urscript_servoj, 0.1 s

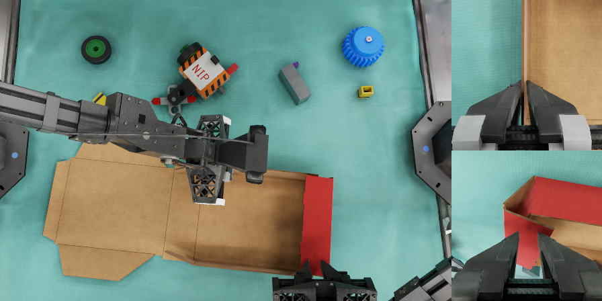R joints 42 27 2 -15 85 -44, -208 -156 80, 46 -10 -88, 0 99 -11, 18. L joints -4 21 19 2 24 0, -28 -14 42, -1 -43 -90, -100 9 -3, 3. Camera -160 13 786, 22 -2 -98, -1 -100 2
servoj([0.7393, 0.4633, 0.0361, -0.2694, 1.4799, -0.7725]) # right
rq_move(184) # right
servoj([-0.0726, 0.3634, 0.3371, 0.0426, 0.4171, -0.0071]) # left
rq_move(245) # left

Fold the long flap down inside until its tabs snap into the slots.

servoj([0.7354, 0.4667, 0.0388, -0.2669, 1.4785, -0.7732]) # right
rq_move(255) # left
